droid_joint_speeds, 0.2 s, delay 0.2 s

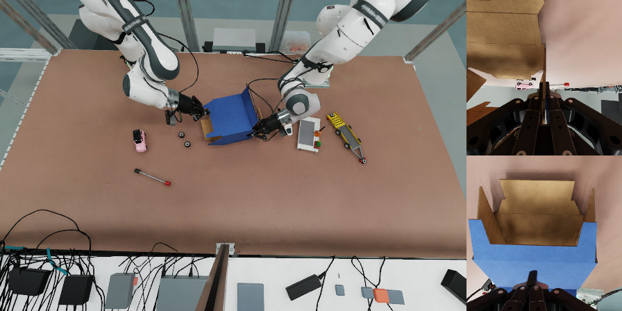R joints 5 8 32 -134 64 142 59, 373 -100 178, -16 64 -75, -97 -26 -1, 0. L joints -4 28 -30 -131 -122 149 -18, 431 110 68, 21 -80 -56, 96 28 -4, 4. Camera 839 28 932, -32 0 -95, -2 100 1

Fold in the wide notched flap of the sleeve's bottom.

[0.01, 0.00, 0.01, -0.01, -0.02, 0.03, 0.04, 1.00, 0.00, 0.00, 0.00, 0.00, 0.00, 0.00, 0.00, 1.00]
